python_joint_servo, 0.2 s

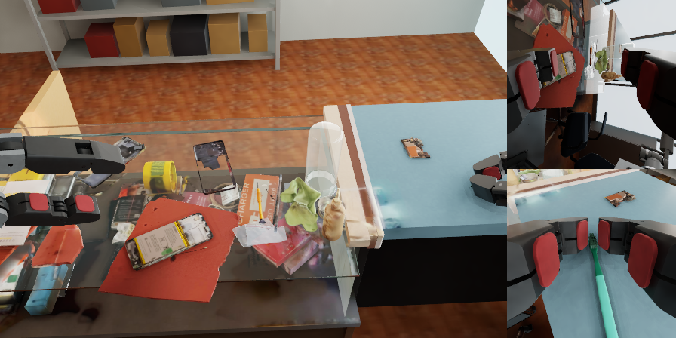R joints 6 41 100 18 -138 -96 71, 594 -458 24, 43 75 -51, 86 -51 -1, 20. L joints 15 65 -89 -94 -83 113 -69, 493 252 161, 40 -76 -51, 2 -55 83, 106. Camera -3 -2 676, 71 0 -71, -3 -100 -3
right.servo_j([0.098, 0.711, 1.751, 0.313, -2.409, -1.668, 1.235])
right.gripper.move(0.020)
left.servo_j([0.262, 1.129, -1.551, -1.646, -1.450, 1.966, -1.212])
left.gripper.move(0.106)

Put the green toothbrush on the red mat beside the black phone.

right.servo_j([0.096, 0.714, 1.752, 0.313, -2.408, -1.665, 1.235])
right.gripper.move(0.010)
